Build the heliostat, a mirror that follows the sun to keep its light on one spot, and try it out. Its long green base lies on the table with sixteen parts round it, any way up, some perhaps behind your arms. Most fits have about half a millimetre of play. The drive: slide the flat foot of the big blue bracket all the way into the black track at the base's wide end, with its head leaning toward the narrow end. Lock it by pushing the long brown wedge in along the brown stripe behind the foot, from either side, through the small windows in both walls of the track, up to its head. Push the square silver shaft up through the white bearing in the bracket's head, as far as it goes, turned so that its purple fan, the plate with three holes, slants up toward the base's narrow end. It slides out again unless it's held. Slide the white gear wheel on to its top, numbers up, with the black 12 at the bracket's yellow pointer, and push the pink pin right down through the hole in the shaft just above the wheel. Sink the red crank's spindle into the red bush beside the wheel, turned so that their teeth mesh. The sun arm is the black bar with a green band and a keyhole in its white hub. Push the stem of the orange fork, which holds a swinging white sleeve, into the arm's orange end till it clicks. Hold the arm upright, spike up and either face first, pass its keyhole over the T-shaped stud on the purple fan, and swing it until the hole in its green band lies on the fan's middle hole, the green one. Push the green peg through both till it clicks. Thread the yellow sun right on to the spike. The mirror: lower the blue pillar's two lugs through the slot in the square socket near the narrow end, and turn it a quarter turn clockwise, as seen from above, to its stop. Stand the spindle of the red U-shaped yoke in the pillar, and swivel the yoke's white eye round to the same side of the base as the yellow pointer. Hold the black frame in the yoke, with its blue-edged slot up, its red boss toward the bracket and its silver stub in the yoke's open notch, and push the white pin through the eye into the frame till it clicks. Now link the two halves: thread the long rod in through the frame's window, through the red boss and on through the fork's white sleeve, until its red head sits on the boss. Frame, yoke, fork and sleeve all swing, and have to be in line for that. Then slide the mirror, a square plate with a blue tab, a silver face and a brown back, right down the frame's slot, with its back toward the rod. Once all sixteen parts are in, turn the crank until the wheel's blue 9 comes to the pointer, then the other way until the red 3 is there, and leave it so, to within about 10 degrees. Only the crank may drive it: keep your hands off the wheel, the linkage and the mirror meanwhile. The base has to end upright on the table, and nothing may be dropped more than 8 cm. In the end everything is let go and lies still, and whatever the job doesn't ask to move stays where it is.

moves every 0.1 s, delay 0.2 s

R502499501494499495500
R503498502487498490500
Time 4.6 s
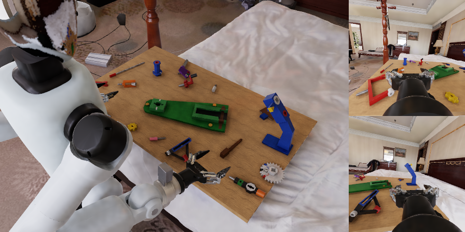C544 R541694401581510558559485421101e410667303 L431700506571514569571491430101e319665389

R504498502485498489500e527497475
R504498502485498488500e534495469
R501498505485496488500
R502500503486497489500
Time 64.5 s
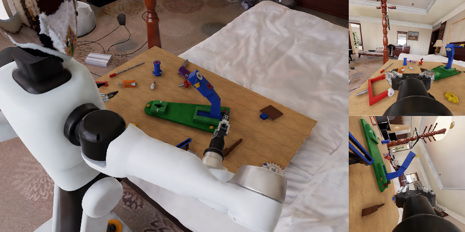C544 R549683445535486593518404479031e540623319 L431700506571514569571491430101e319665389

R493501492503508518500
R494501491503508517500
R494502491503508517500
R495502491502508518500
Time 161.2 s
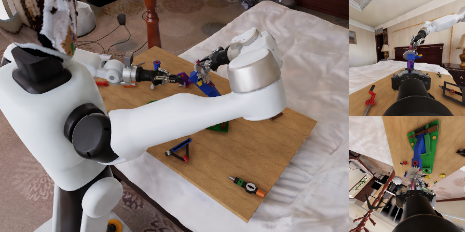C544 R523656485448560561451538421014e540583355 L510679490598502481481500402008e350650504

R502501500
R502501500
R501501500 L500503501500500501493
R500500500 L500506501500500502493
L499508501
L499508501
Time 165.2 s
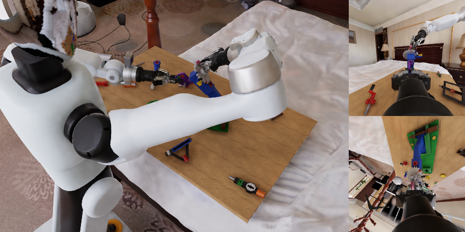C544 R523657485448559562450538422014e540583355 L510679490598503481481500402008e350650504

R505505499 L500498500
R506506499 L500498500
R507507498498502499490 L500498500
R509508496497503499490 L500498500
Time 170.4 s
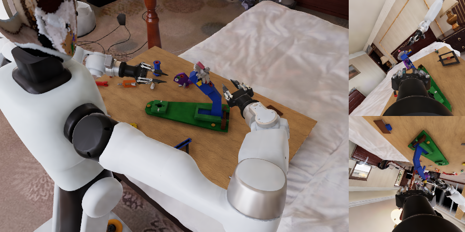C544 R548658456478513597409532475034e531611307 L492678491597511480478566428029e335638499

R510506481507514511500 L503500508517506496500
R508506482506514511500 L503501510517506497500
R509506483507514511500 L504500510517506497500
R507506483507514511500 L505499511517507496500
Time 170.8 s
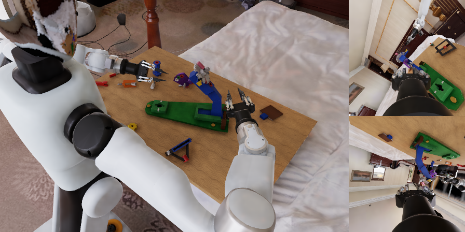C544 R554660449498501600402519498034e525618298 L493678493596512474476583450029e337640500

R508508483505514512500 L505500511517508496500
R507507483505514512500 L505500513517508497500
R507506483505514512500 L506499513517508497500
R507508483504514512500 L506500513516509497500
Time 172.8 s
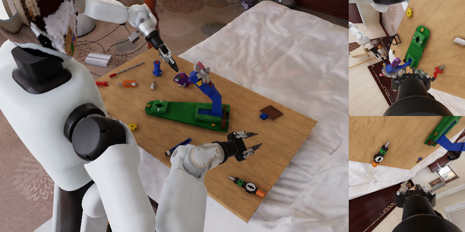C544 R573680408581529551468449580034e497646281 L504684512558558443494572569029e389603514

R506506486498511513500 L511502517516510504500e545473485
R505506487497511513500 L509504520517510506500
R504507487497511513500 L510505520517509507500
R504508487497510513500 L512503520517508507500
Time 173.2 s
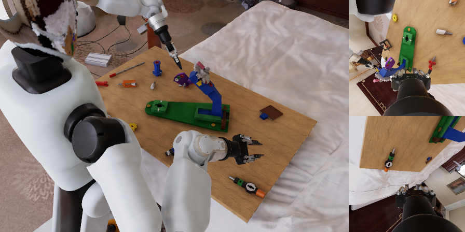C544 R574685401580548534495448585034e503647285 L508685518546574450502555584029e405595509

R505509487497510514500 L513502519517508506500e539487480
R505509487496510514500 L513503521517507506500e539489478
R504509488495510514500e529464513 L512505523517507508500
R503510489495510515500e530450514 L514505525517506508500
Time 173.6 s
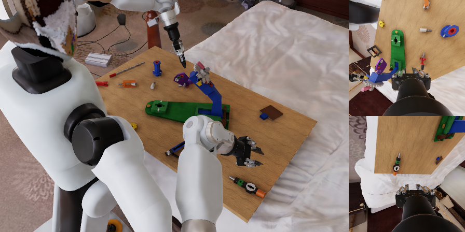C544 R574691394570569518521456587034e514641291 L513688526531589468509531595029e421592502

R504510487495509514500 L517506526518505508500
R503510487495509514500 L517514521515504506500
R501510490495508513500e512509514 L515520516510503504500
R503504498498505508500 L508518511506501503500
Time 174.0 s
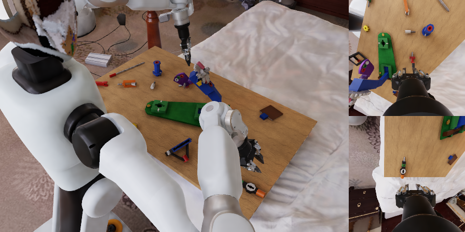C544 R572697389554584503542470586034e523631296 L519691535519597488515509598029e434594495

R499507498497505510500 L504507506
R495512494495506515500 L501499504
R500508492496506510500 L499499503
R505507493497505506500e507489507 L499499502
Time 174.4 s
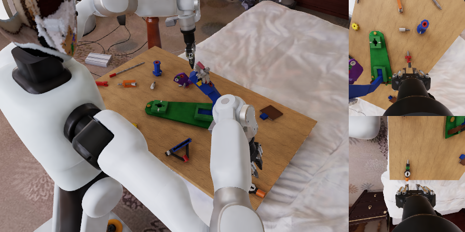C544 R570702388540592497551481584034e527630301 L521696538516598493516505599029e440598492

R505507496498503504500
R502508499499502503500
R502507499500501502500
R501507499500501503500
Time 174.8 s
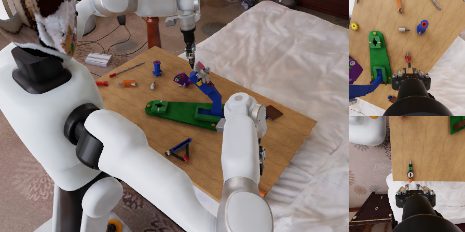C544 R571705385533594491556488582034e530627304 L521696538516598493516504599029e440598492

R501508498
R501508499499501502500
R500507499
R501503500
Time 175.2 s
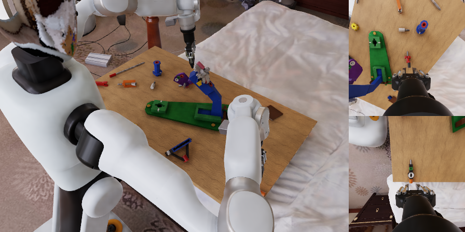C544 R571708385530595491558490581034e530627304 L521696538516598493516504599029e440598493

hold
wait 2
L502513500
L504523500
L504524497499499501500
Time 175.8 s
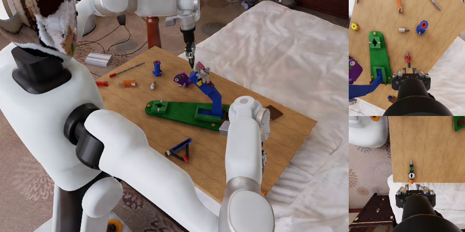C544 R571708385529595490558491581034e530628305 L521696539516598494515504599029e440600493

L505518496
L505513499
L504513499
L505511498
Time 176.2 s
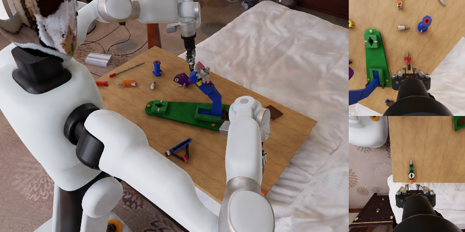C544 R572708385529595490558491581034e530628305 L522705539515599493514505599029e442605493

L505509497
L504507498
L504507498
L504507498
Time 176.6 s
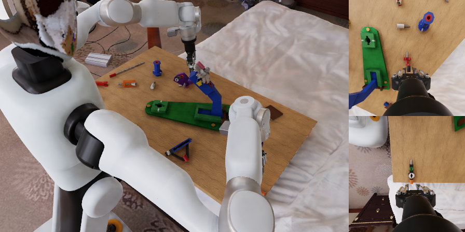C544 R572708385529595490558491581034e530628305 L522709538515599493514505599029e443608493

L504507498
L503504498
L503501498
L503500498
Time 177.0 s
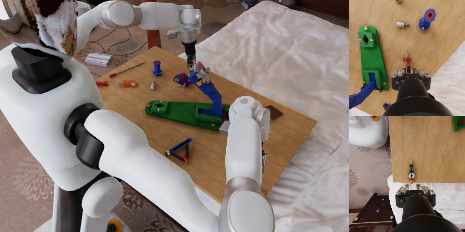C544 R572708385529595490558491581034e530628305 L523712538515599493514505599029e443610493

L502500498
L502500498
L502500498
L502500498
L502500499
hold
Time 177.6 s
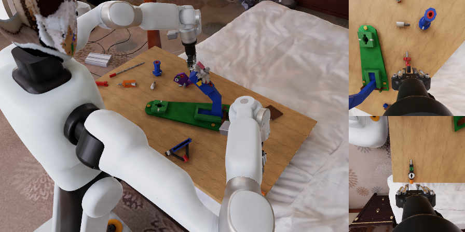C544 R572708385529595490558490581034e530628305 L523712538515599493514505599029e443610493

hold
hold
hold
L499500500500500500471
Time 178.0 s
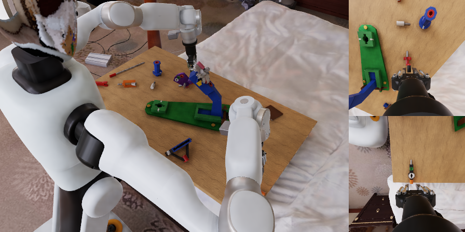C544 R572708385529595490558490581034e530628305 L524712538515599493515505599029e444610492

L499500500500500500471
L500500500500500500481
L500500500500500500485
L500500500500500500485
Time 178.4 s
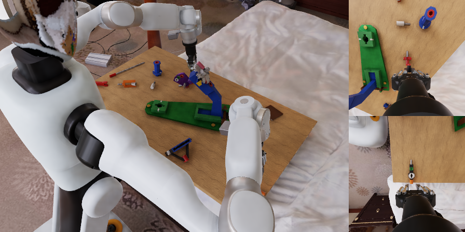C544 R572708385529595490558490581034e530628305 L524712538515599493515505599016e444610492

L500500500500500500485
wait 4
L500488500
L500477500
L506461498502499498490
L511454493503499495490
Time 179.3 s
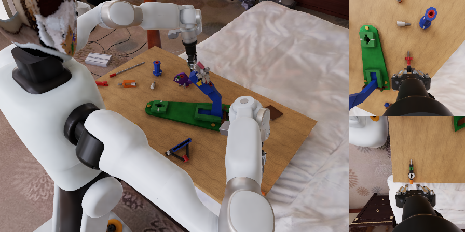C544 R572708385529595490558490581034e530628305 L524707537516598492515505599016e443606492

L522455482503499492490
L528460476503498490490
L533467470503498489490
L535470469504498489490
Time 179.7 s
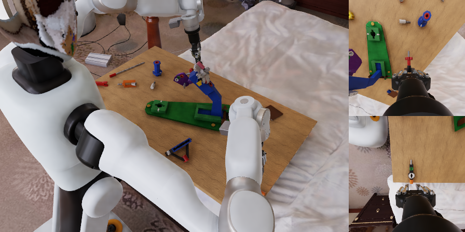C544 R572708385529595490558490581034e530628305 L533690533527596499512498599016e438593491

L530478470503497491490
L524483471502497493490
L521485475503497494490
L513490484502499497490
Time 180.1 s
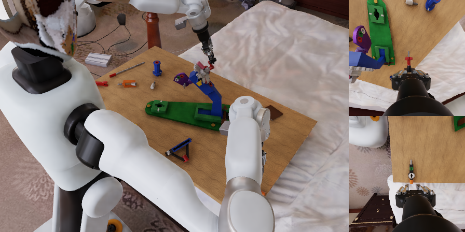C544 R572708385529595490558490581034e530628305 L546679522540591506506491599016e435584489

L512489482501499497490
L516486479502496495490
L519481472503496494490
L511489479502499497490
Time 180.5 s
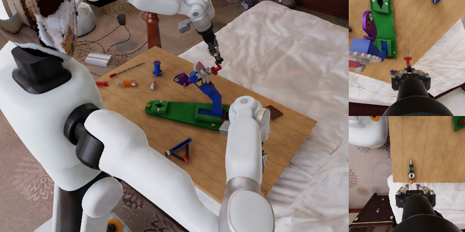C544 R572708385529595490558490581034e530628305 L552674516546588511500487599016e434581488

L510485472503498497490
L514476465505494495490
L513469449507495495490
L505470448507495497490
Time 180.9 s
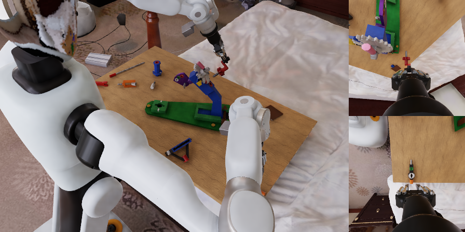C544 R572708385529595490558490581034e530628305 L558666506551584519492482598016e434576484

L497477455507496499490e497488491
L494484463506498500490
L492489469505498500490
L494491476504499500490
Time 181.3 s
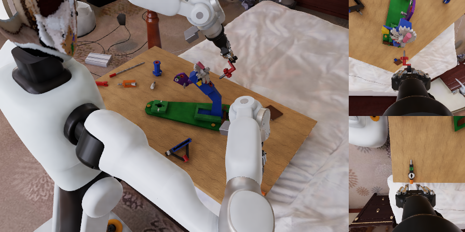C544 R572708385529595490558490581034e530628305 L558656489551580531484473595016e434570478

L493498481503500500490
L491504487503499501490
L490507490503500501490
L493506491
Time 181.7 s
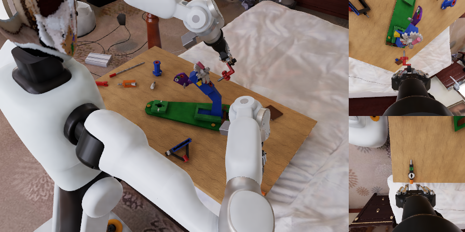C544 R572708385529595490558490581034e530628305 L555654483551578537482468593016e434569478

L493505494502500501490
L494502496e500506506
L495502494502500500490e500507507
L494505494
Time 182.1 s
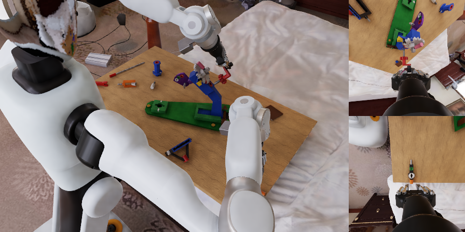C544 R572708385529595490558490581034e530628305 L552656480550577540482464592016e434570479

L495504495501500500490
L497502498
hold
hold
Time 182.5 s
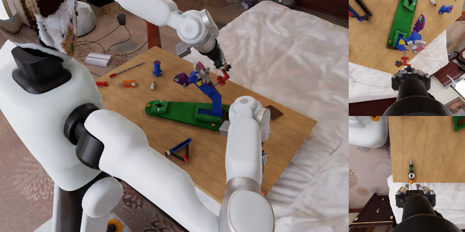C544 R572708385529595490558490581034e530628305 L550657478550576541482463591016e434571480

hold
hold
hold
hold
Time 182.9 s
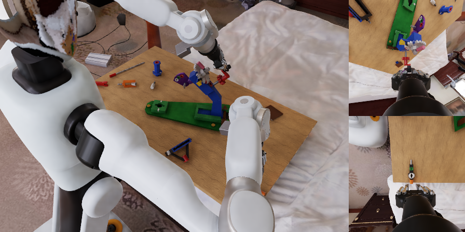C544 R572708385529595490558490581034e530628305 L550657478550576541482463591016e434571480

hold
hold
hold
hold
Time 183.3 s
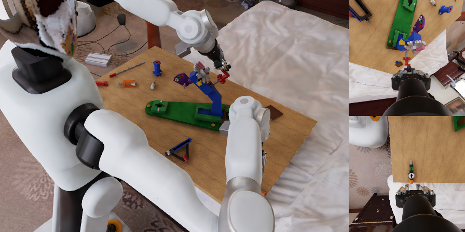C544 R572708385529595490558490581034e530628305 L550657478550576541482463591016e434571480

hold
hold
hold
hold
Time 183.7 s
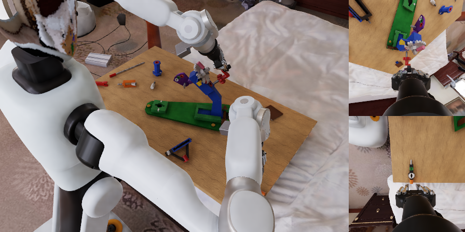C544 R572708385529595490558490581034e530628305 L550657478550576541482463591016e434571480

hold
hold
hold
hold
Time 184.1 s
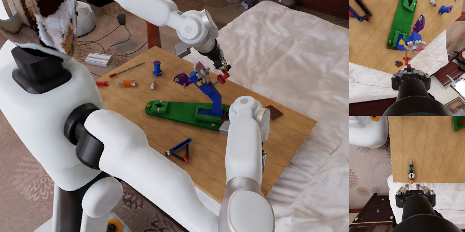C544 R572708385529595490558490581034e530628305 L550657478550576541482463591016e434571480

hold
hold
hold
hold
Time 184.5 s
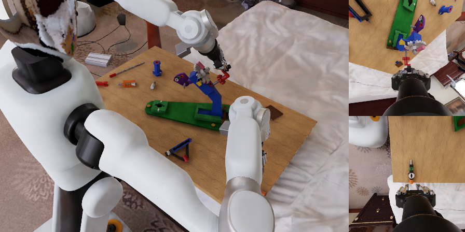C544 R572708385529595490558490581034e530628305 L550657478550576541482463591016e434571480

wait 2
L499500503
L498500506
L498499507499499500490
L497501507e496508511
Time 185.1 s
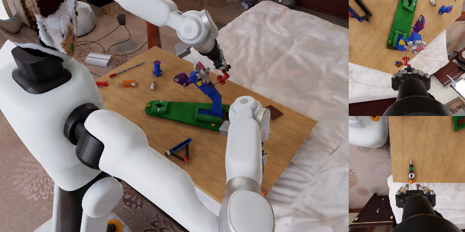C544 R572708385529595490558490581034e530628305 L550657479550576541482463591016e433571481

L497502507e496510513
L498503504
L497503501
L495504501
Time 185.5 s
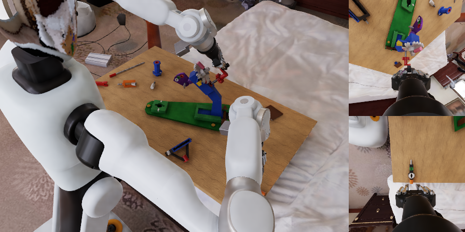C544 R572708385529595490558490581034e530628305 L549658481550577541481464591016e432573483

L495505501
L496505503
L496506504
L496505505e496507509
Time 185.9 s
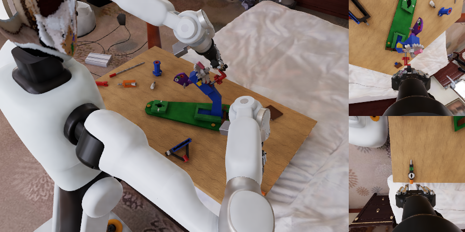C544 R572708385529595490558490581034e530628305 L547659481550577541481464591016e431574485

L496506504e496508510
L496506504
L497505503
L497505503
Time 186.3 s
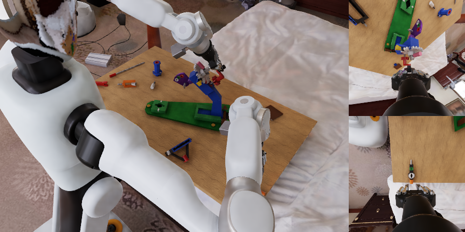C544 R572708385529595490558490581034e530628305 L546661483550577541481463591016e430575487

L496506503
L495506502
L495506501
L495506501
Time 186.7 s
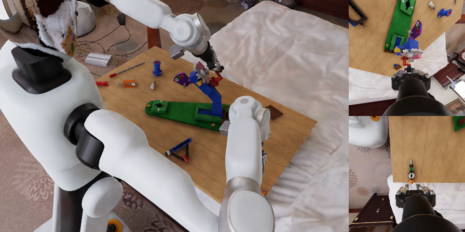C544 R572708385529595490558490581034e530628305 L545663484550576541481463591016e429576488

L494506502
L494507502
L495506502
L495506501
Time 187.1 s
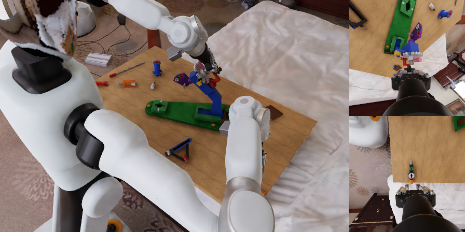C544 R572708385529595490558490581034e530628305 L543665484550576541481464591016e428577489

L495506501e497506506
L496506500e498506506
L500500500500500500490
hold
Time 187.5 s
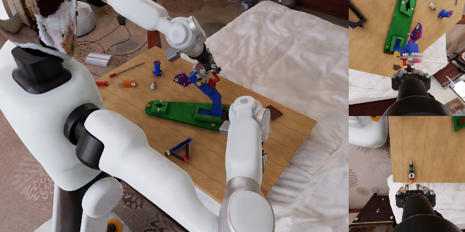C544 R572708385529595490558490581034e530628305 L543664485551576541480464591016e428577490

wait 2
L499501500500500500516
L499501500500500500516
L500501500500500500513
hold
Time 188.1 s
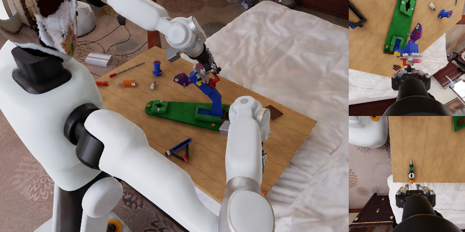C544 R572708385529595490558490581034e530628305 L542665485551576541481463591027e428578491

hold
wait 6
R504513499500500501500
R507523498
R505523496500500502500
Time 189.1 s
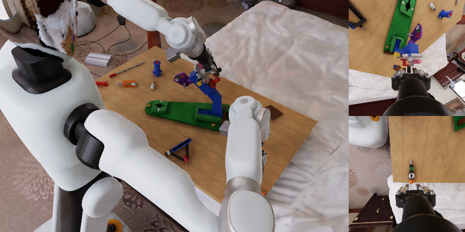C544 R573710385530595491557490581034e530628305 L542665485551576541480463591031e428578491

R504519497
R504516497
R502515497
R502512497
